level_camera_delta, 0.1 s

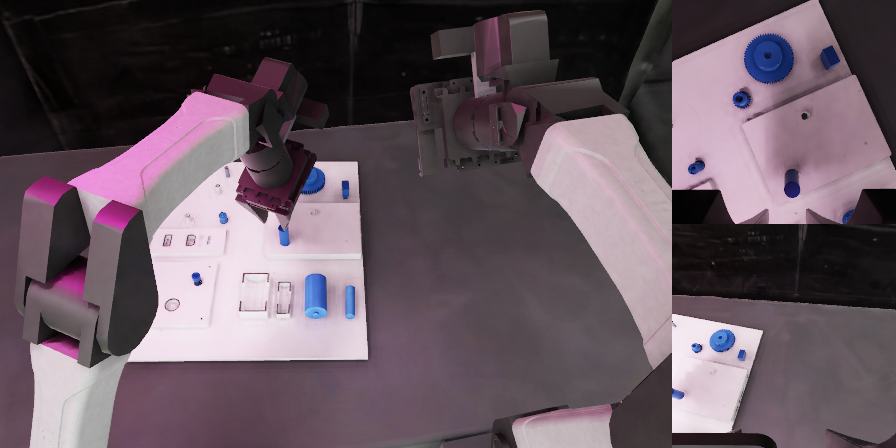R 150 486 503, -16 66 73, 98 0 22, 73. L -86 619 513, 13 93 34, 92 1 -38, 32. Camera 706, 1 77 63, 100 -1 0

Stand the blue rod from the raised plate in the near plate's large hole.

R500500500 L503504498497501500501
